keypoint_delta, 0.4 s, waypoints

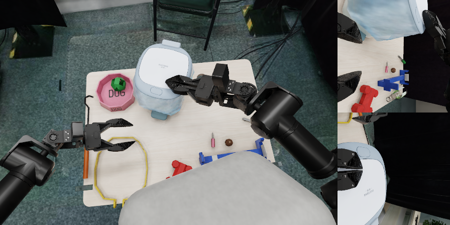R -1 654 324, -87 33 37, 39 -2 92, 0. L -133 759 170, 90 40 18, 18 4 -98, 56. Camera 914, 0 95 31, 100 0 0

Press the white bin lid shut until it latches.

R501503499500502498500503498 L495520493502494495500499504
